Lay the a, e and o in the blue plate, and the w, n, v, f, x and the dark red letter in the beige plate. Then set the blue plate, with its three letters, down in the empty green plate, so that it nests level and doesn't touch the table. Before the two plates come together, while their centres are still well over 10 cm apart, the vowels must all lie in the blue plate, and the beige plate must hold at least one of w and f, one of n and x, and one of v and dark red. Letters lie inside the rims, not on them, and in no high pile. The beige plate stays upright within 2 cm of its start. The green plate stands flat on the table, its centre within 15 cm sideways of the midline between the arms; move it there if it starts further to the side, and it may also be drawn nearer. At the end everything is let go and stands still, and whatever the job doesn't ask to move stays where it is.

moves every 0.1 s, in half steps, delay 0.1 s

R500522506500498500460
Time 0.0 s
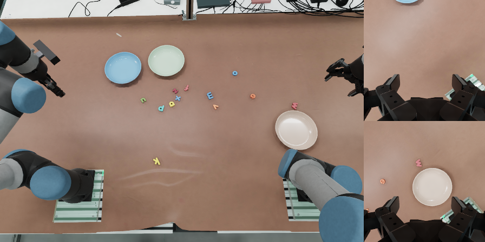C571 R640681345499600502575502434085 L379682347498600500573502432085

R500542513500496500460
R502588523500492500460
R501628534498486501490
R503666544497482499473
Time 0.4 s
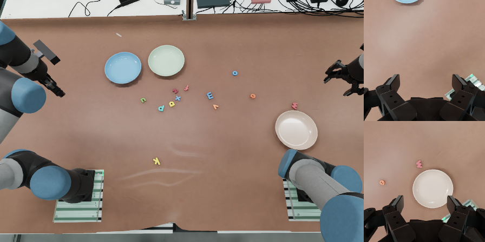C571 R640685346499600503576502435065 L379682347498600500573502432085

R503694550497476499487
R501710552497474499500
R501720552496472499500
R501720551496472499500
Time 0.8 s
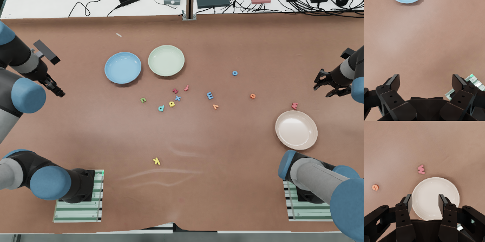C571 R641710354500600502582502443045 L379682347498600500573502432085

R500718549496470499500
R499696540497474499500
R499676534497476499500
R497636522497482499500
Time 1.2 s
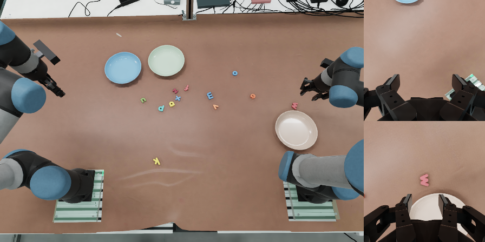C571 R641732360500600501588501452045 L379682347498600500573502432085

R498604513497486499500
R498568505498492501500
R497542499
R497526497
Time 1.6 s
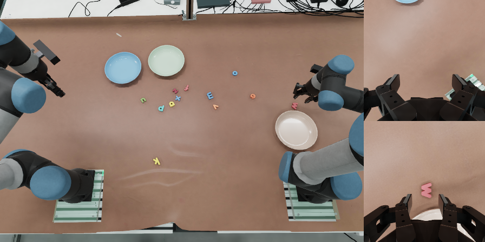C571 R642745362500600501590500457045 L379682347498600500573502432085

R496514495
R496510495
R498508494
R498506494
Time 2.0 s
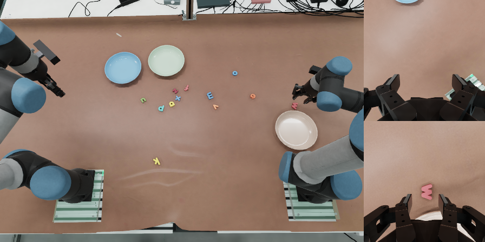C571 R641747362500600501591500458045 L379682347498600500573502432085

R499504496
hold
hold
hold
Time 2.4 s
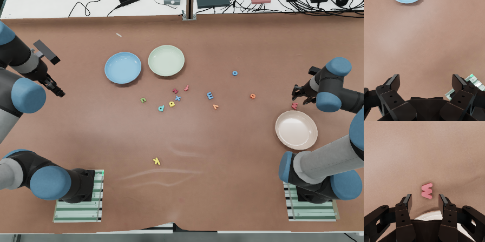C571 R641748362500600500591500458045 L379682347498600500573502432085

hold
R502512499
R503524497
R503538497500502500500
R505546496
R503550497
R503552497
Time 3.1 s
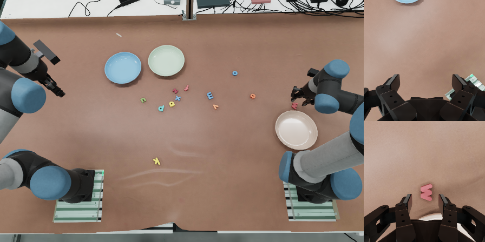C571 R641752361500600500590500457045 L379682347498600500573502432085

R502548499
R502546499
R502534499
R500524500
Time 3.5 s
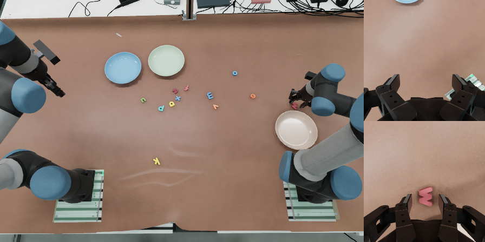C571 R642757361500600500590500457045 L379682347498600500573502432085

R500514500
R500508500
hold
hold
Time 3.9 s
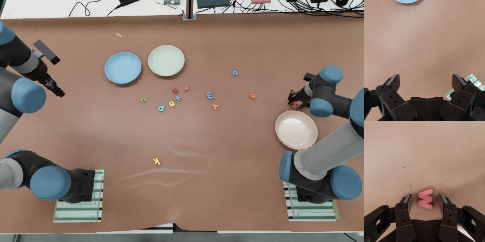C571 R642760361500600500590500457045 L379682347498600500573502432085

R501498502500502500460
R501496502500502500460
R501496502500502500460
hold
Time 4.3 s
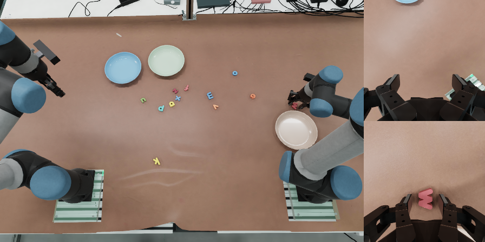C571 R642760361500600500590500457038 L379682347498600500573502432085

R501496502500500500469
R501496502500500500478
R501496502500500500478
R501496502500500500478
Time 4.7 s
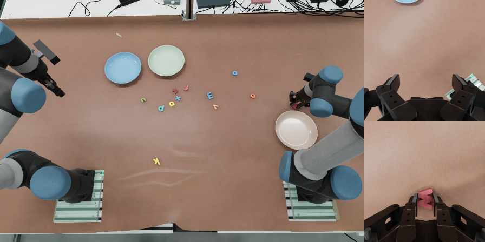C571 R642760361499600500590500457022 L379682347498600500573502432085

R501496502
R501498502
hold
hold
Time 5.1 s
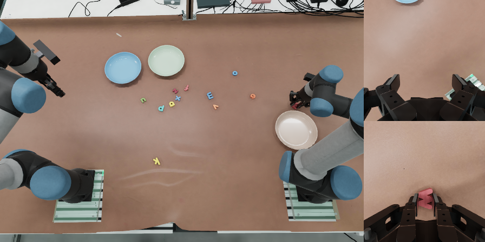C571 R642759361500600500590500457022 L379682347498600500573502432085

hold
R500484500
R499468498
R493434479500498500490
R484406461
R464404415500496500490
R448410376500494500490
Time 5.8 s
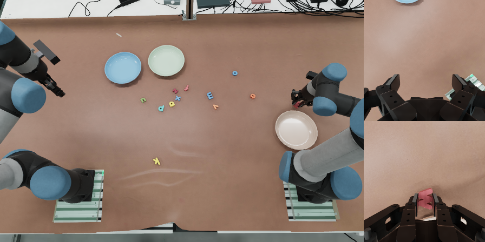C571 R641753359500600500590500457022 L379682347498600500573502432085

R433442339500494500490
R423470317500494500490
R423512317500494500490
R426546325500492500490
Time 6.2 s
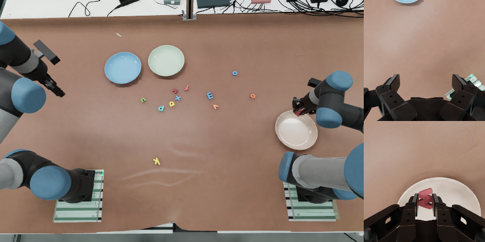C571 R633743340500600500591500459022 L379682347498600500573502432085

R441574362500494500490
R457592396498494501490
R472582433
R484568459
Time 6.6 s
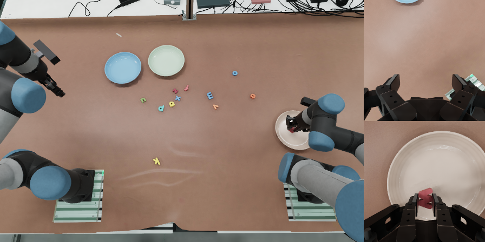C571 R627750325500600501592500461022 L379682347498600500573502432085

R490546476
R493528486
R495516491
R495510493
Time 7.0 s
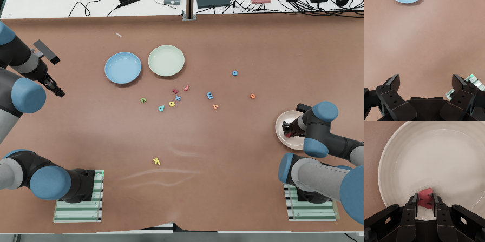C571 R626757322500600500592500461022 L379682347498600500573502432085

R498506494
R498506494
R498504494
R499504496
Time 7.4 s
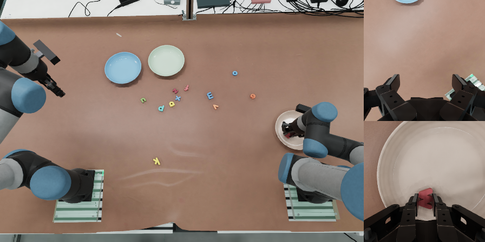C571 R625757322500600500592500462022 L379682347498600500573502432085

hold
hold
hold
hold
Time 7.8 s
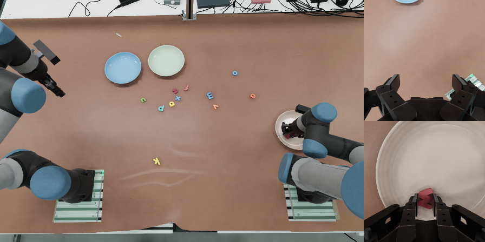C571 R625758321500600500592500462022 L379682347498600500573502432085

hold
R500496500502500499514
R500494500502500499513
R499478503502500499513
R498464505500500500513
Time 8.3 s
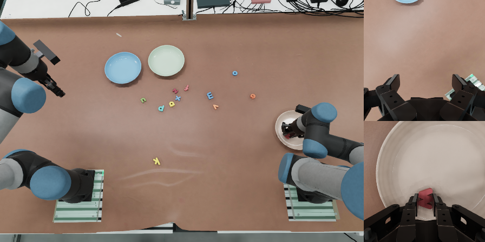C571 R625757321500600500592500462027 L379682347498600500573502432085

R482438527500500500508
R469416551
R441420591500500500511
R419428626500500500511
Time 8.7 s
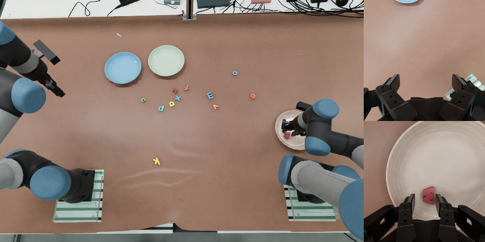C571 R623752324500600500593500462035 L379682347498600500573502432085

R400450651502500499511
R387470669500500500511
R380486678
R377494683
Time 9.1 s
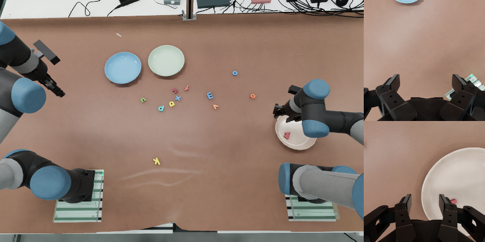C571 R613745340500600500593500462046 L379682347498600500573502432085

R377506681
R380516678
R397536653
R413554628
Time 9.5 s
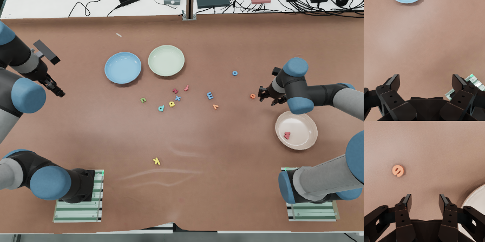C571 R599745362500600500593500462046 L379682347498600500573502432085

R440558589
R461556558
R478540533
R489526517
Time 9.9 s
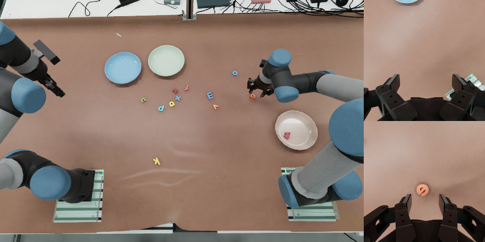C571 R590752374500600499593500462046 L379682347498600500573502432085

R495514510
R498506505
R499502504
R499500504
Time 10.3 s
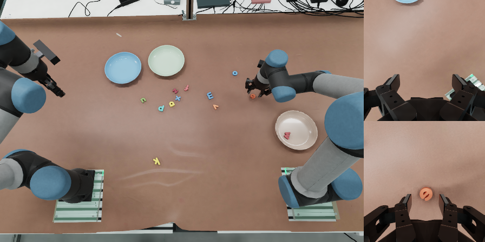C571 R590754375500600499593500462046 L379682347498600500573502432085

hold
hold
hold
hold
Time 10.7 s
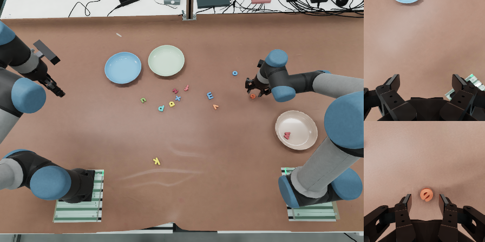C571 R589754376500600500593500462046 L379682347498600500573502432085

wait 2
R503514497
R504530494500502500500
R504538494
R504542494
R502534495
